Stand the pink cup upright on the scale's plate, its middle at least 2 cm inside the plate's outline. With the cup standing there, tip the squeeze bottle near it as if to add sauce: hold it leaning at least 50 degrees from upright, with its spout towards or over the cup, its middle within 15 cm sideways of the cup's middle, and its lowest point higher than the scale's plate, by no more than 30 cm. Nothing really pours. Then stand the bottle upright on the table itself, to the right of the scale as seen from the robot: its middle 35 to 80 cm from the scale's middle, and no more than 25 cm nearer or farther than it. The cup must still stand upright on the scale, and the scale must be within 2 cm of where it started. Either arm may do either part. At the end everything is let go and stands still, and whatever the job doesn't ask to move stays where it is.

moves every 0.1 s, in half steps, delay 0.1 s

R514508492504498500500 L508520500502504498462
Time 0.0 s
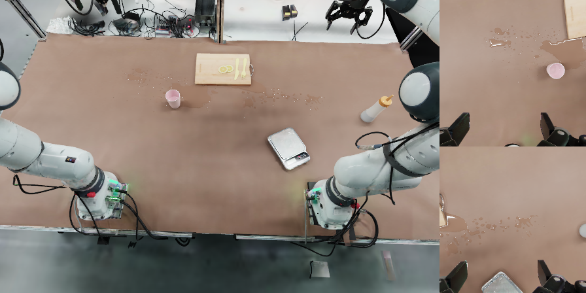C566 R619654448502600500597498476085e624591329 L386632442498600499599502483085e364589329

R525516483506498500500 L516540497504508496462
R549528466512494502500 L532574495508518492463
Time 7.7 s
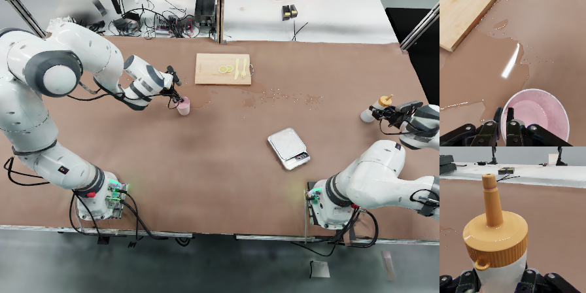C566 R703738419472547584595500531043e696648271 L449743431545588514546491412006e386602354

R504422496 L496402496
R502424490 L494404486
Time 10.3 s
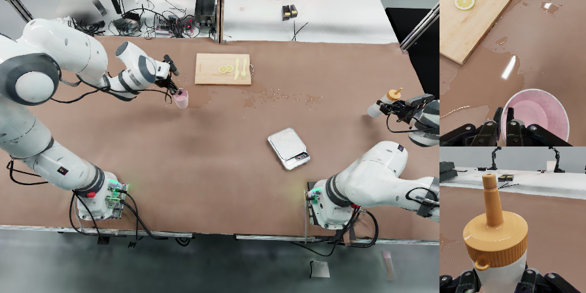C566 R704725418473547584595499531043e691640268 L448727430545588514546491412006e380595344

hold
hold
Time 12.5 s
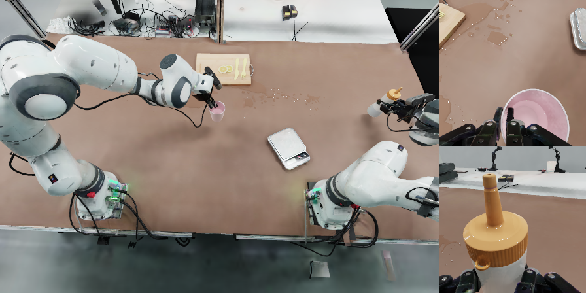C566 R704725419473547584595500531043e691640268 L501721405545589512546489412006e397600339

L701520465
L703520463
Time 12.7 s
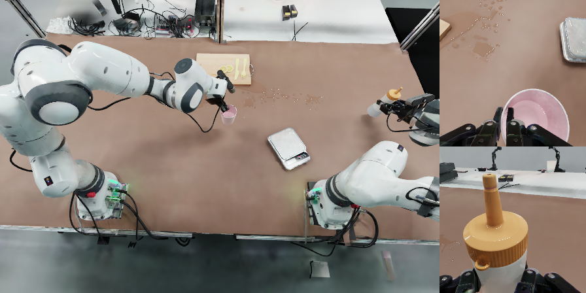C566 R704725418473547584595500531043e691640268 L514720400545588513546490412006e403603338

L703522461
L705522461
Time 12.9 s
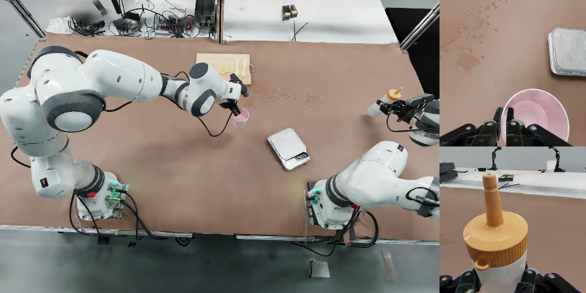C566 R704725418473547584595500531043e691640268 L528719394545588513546490412006e410608336

L707522461
L709524461
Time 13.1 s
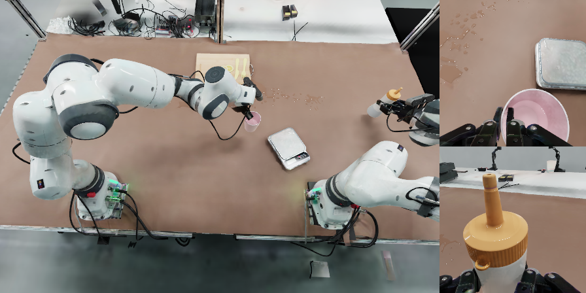C566 R704725418473547584595500531043e691640268 L541718389545588513546489412006e417613334

L701526463
L693530465
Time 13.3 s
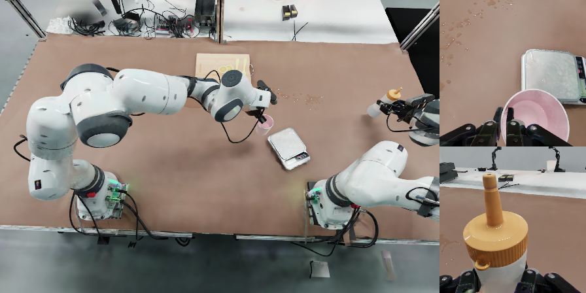C566 R704725418473547584595500531043e691640268 L554717384544589513547489412006e424620332

L669538474
L649546481
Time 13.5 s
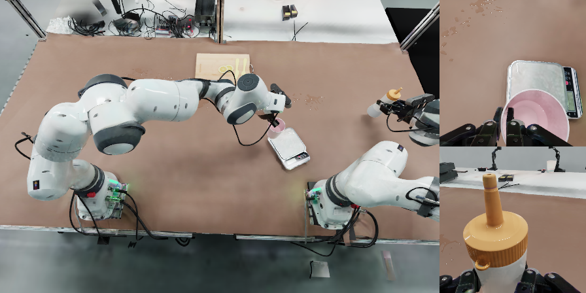C566 R704725418473547584595500531043e691640268 L566717380544589513547490412006e430628331

L622556490
L602562494
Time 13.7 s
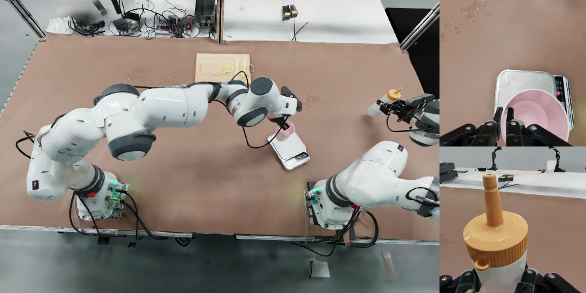C566 R704725418473547584595500531043e691640268 L574718378544589513547490412006e435637331

L580572499
L566576502
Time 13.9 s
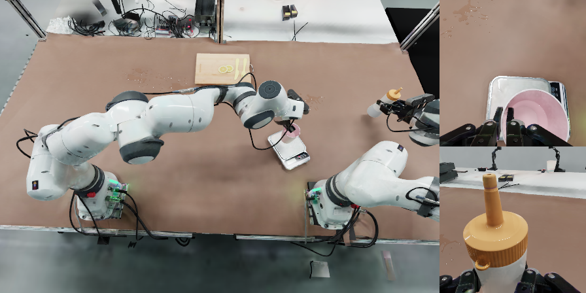C566 R704725418473547584595500531043e691640268 L579721376544589514547491412006e438645332

L548580506
L536582509
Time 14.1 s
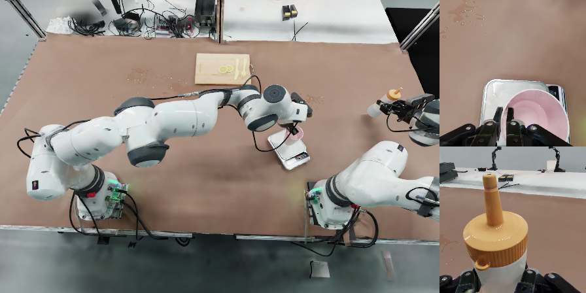C566 R704725418473547584595500531043e691640268 L582724375543589514547491412006e440652332

L524576513
L517568515
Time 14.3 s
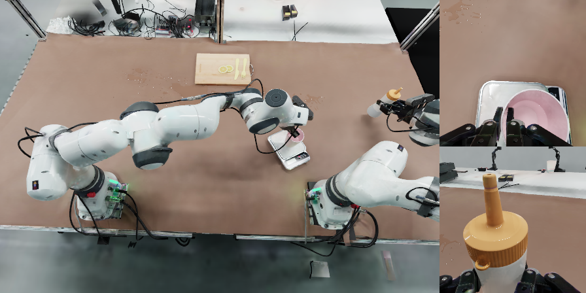C566 R704725418473547584595500531043e691640268 L584728375544589515547491412006e441658333

L513552516
L508538514
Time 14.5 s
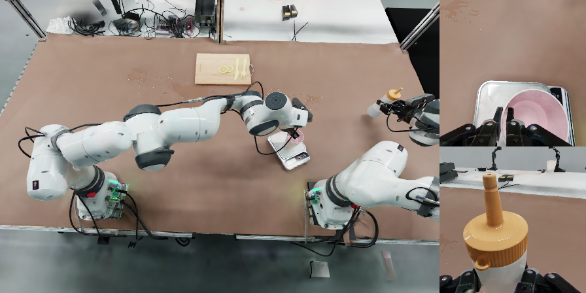C566 R704725418473547584595500531043e691640268 L585731375544589515547492412006e441661333

L506530512e500540512
L504530512
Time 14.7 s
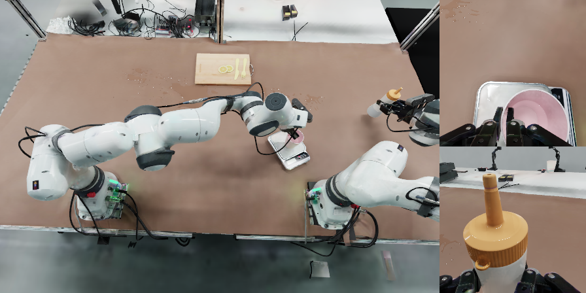C566 R704725418473547584595500531043e691640268 L585731376544588515547492412006e441662333

L504530510
L502532510
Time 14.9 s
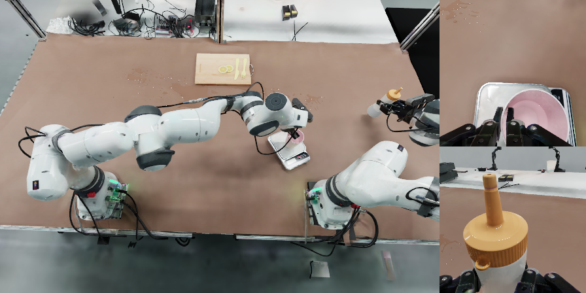C566 R704725418473547584595500531043e691640268 L585731376544588515547492412006e441662333

L502534510
L502534510
L502534510
L502534510
L502534510
L502534510
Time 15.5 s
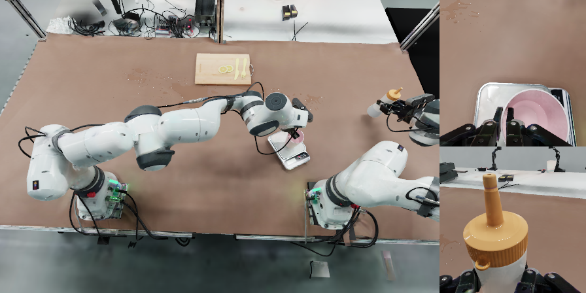C566 R704725418473547584595500531043e691640268 L585731376544588515547492412006e441662334

L504530508
L506520506
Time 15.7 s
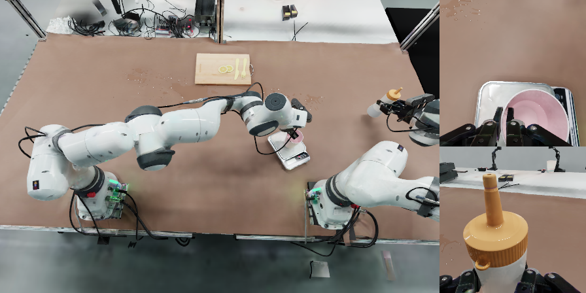C566 R704725418473547584595500531043e691640268 L584734377544589515547491412006e441664334

L510508502
L508502496
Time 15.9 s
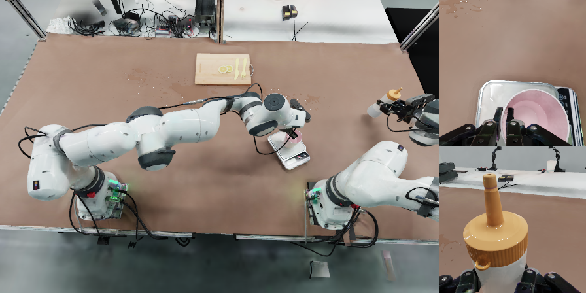C566 R704725418473547584595500531043e691640268 L585735378544588515547491412006e441666335

L506502494e500504498
L506502494
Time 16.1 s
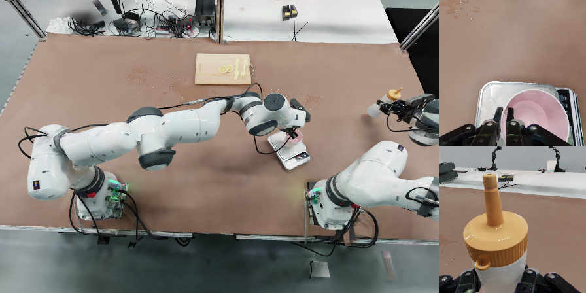C566 R704725418473547584595500531043e691640268 L585735378544588515547491412006e441666335

L506502494
L506502494
L504502494e500498498
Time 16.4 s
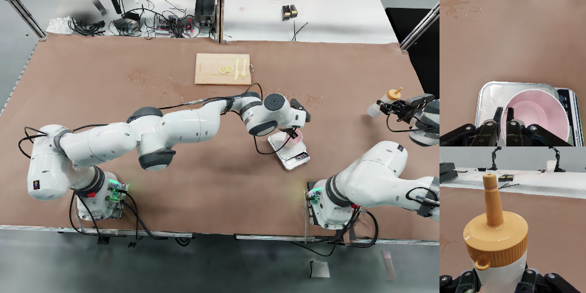C566 R704725418473547584595500531043e691640268 L585735378544588515547491412006e441666335

L504502496e500498498
L504502496
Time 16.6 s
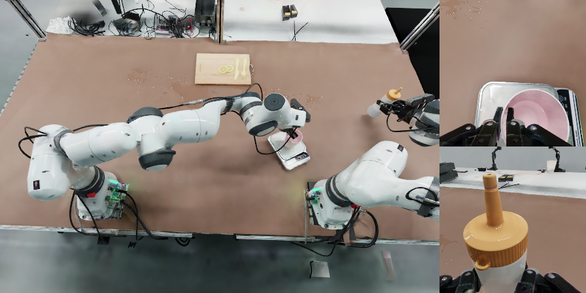C566 R704725418473547584595500531043e691640268 L585735378544588515547491412006e441666335

L504502496
L504502496
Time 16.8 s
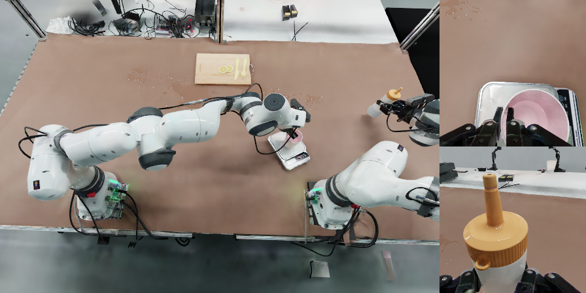C566 R704725418473547584595500531043e691640268 L585735378544588515547491412006e441667335

L504502496
L504502496
R480498495498492494490 L504502496500502498540
R460496489496486488490 L504502496500502498540
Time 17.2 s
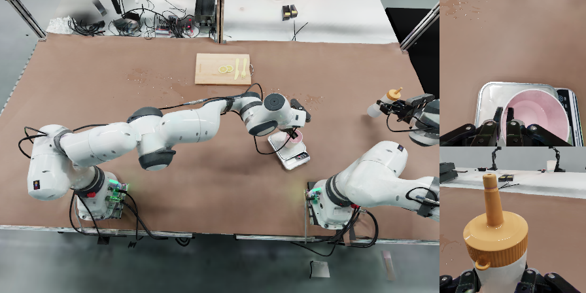C566 R703725418472547584595500532043e691640268 L585735378545588515547491412006e441667335

R431494478491476478490 L502502496500502498540
R409494467487470470490 L502500498500502498530
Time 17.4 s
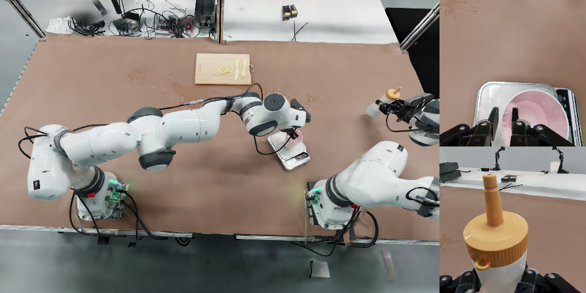C566 R701724419470546583593497536043e691639268 L585735377545588514547490412029e441667335

R388496452481460459490 L502500500502502498518
R376500438476452451490 L502500502502502498507
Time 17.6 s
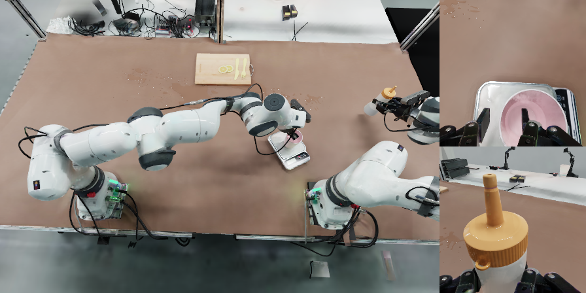C566 R693722419466549580589490544043e690635269 L585735377545588514547490412048e441667335

R373506426472448445490 L498492500
R375512420470448443490 L492486498
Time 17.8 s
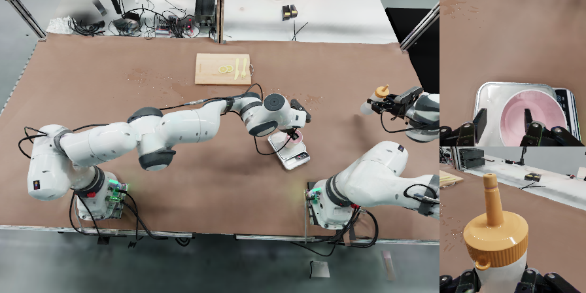C566 R684719418462555575581481555043e686629271 L586734377545588514547490412048e441667335

R381520420468448441490 L482470495
R387524420468448441490 L470456491
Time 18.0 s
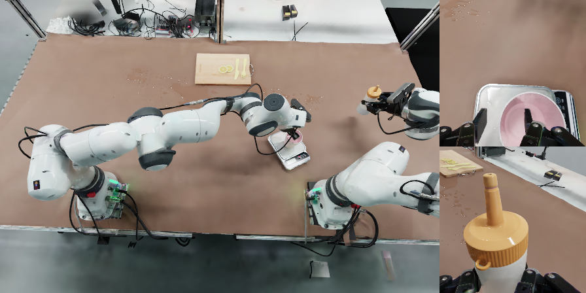C566 R674718415460563567570474566043e681620272 L586734378547587515547490412048e441666335

R393528422470448441490 L445430482
R401530423470448441490 L423410477498502506500
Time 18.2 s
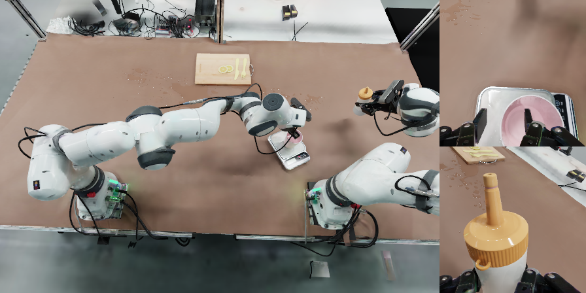C566 R665717411461571558555468577043e674612275 L586730378548586515547489412048e441660334

R405530427470450441490 L393412472498504508500
R409528429472450443490 L367424469498504508500
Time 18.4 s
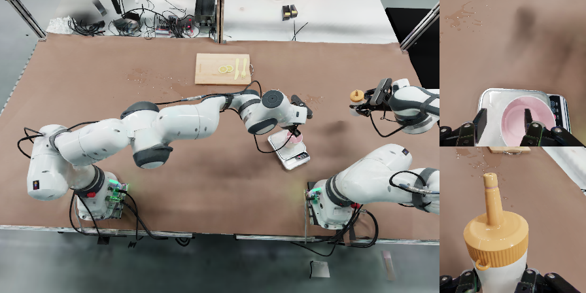C566 R656717408464579549538465585043e667606277 L584723377549586515547489413048e439651333

R410528431472452443490 L339448470498504508537
R412526433474452445490 L319470468498504508537
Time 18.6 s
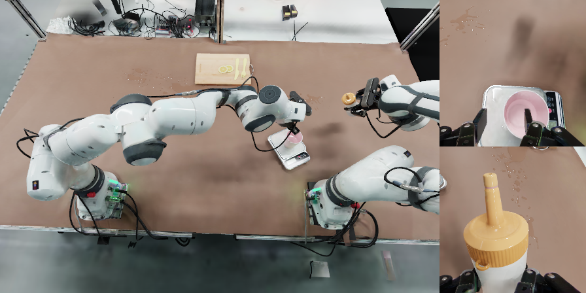C566 R648716405469586540520465592043e660601278 L578717376549586516547489412048e436639331

R414524435474454447490 L307484467498504508537
R414522437476454447490 L301488465498502508525
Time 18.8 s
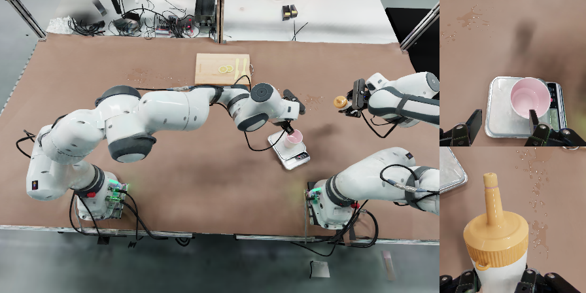C566 R639716401476592531503468595043e655599279 L569716375548586516547490412071e430628329

R416520439478454447490 L305486465498502506514
R416520441480456449490 L313484467498502506500
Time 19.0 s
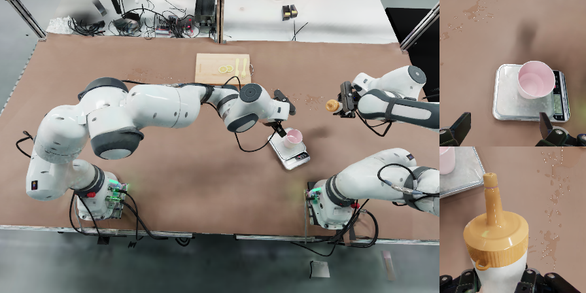C566 R631716398484596524486474595043e651597279 L559715373547587516547490412085e425619328

R424520441482460453490 L327482472
R426520443484462457490 L341484476
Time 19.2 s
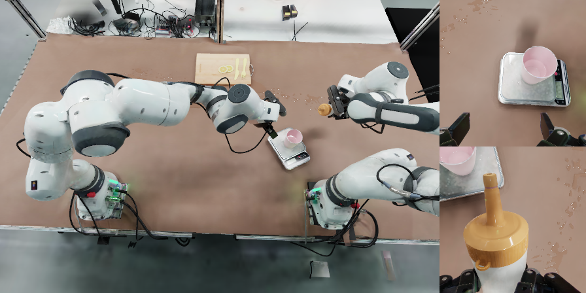C566 R624717394494598519471480594043e648596280 L550714372546587515547490412085e419613327

R432520446487468462490e499492524 L363486481
R438518450487470466490e505492530 L381490484
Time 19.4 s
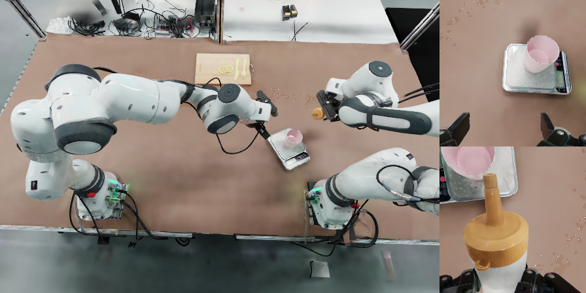C566 R618717390502599515460487591043e647595281 L543713371546588515547490412085e414608326

R450518456489476472490 L407494487
R461518461491482474490 L430496490
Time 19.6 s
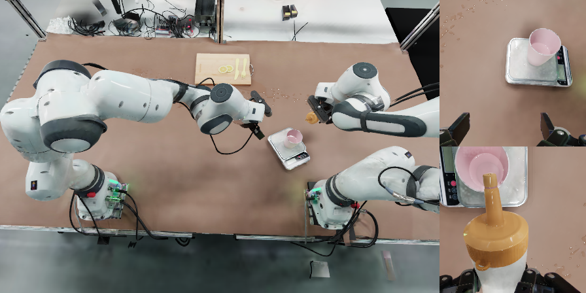C566 R612718387506599513452492587043e647595282 L538712370545588515547490412085e411605325

R477516473493488478490 L444496494
R487516478495492480490 L454498496
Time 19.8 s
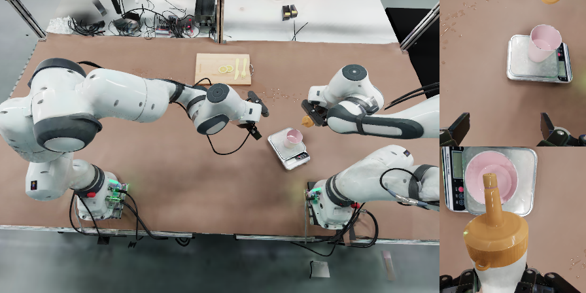C566 R608718384510599512447495585043e647595283 L537712369545588515547490412085e409604325

R500516488496496486490 L456498496
R508516494496500488490 L456498498
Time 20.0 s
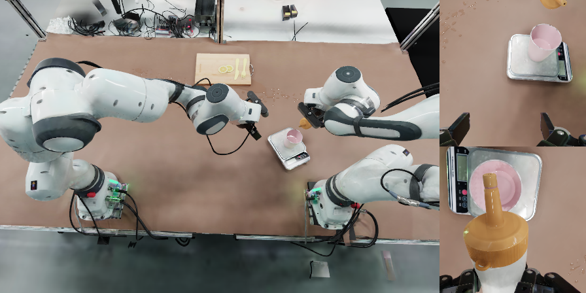C566 R606718383511599512445496583043e647594283 L536712369545588515547490412085e409604325

R514514498496502490490 L456498498
R516514497498504490490 L456496498
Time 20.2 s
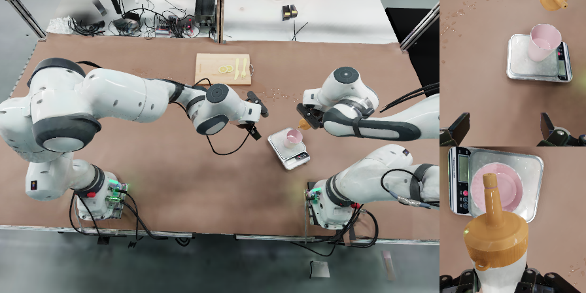C566 R606718383512599512445496583043e647594283 L536712369545588515547490412085e409604325

R516512499498504490490 L456496498
R516512499498504490490 L458496497
R516512499498504490490 L458496497
R516512499498504490490 L458496497
R516512499498504490490 L458496497
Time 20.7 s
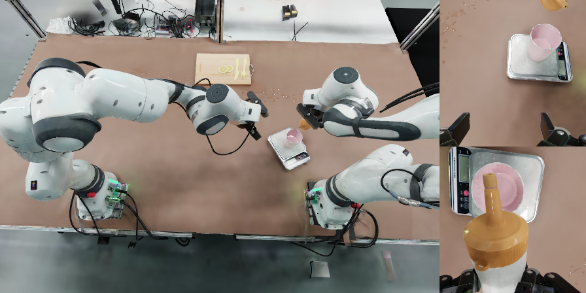C566 R607719383513599512445497583043e647594284 L536712369545588515547490412085e409604325

R512512500498502492490 L458496497
R506508502 L456500496
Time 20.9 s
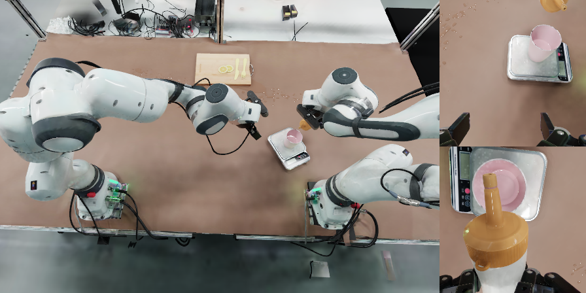C566 R608719382515598511446499584043e647594284 L536711370546587516547491412085e408604325

R502506502 L460506491
L468514491
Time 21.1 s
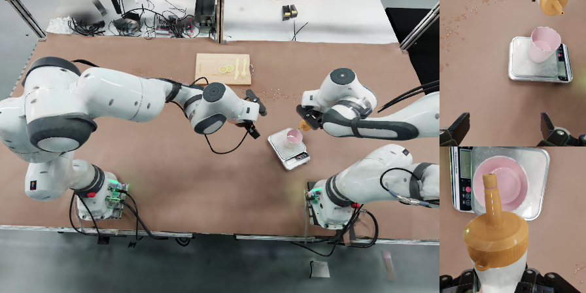C566 R608720383516598511446500584043e646593285 L534709370547587516546491412085e407602324

L476520493
L480524493
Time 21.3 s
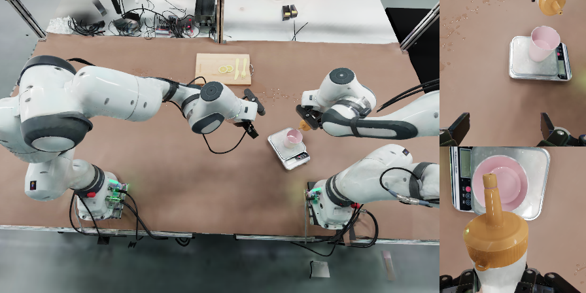C566 R608720383516598511446500584043e646593286 L533709370547587516546491412085e406602324

L482526495
L484524495
